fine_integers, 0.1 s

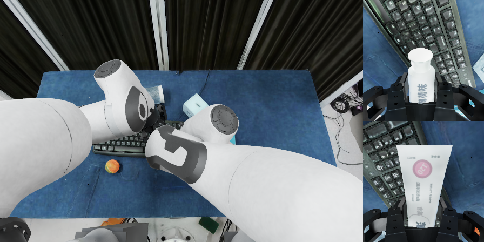R 346 -9 113, 14 31 -94, -91 42 0, 39. L 374 49 123, -15 -31 -94, 90 -44 1, 34. Camera 109 -15 873, 38 -1 -92, 0 -100 1
34558,-949,11331,-15321,23889,2732,3924,37443,4915,12292,24820,15419,-4325,3413

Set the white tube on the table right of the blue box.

34564,-948,11328,-15298,23919,2721,32,37447,4917,12292,24829,15405,-4332,7407
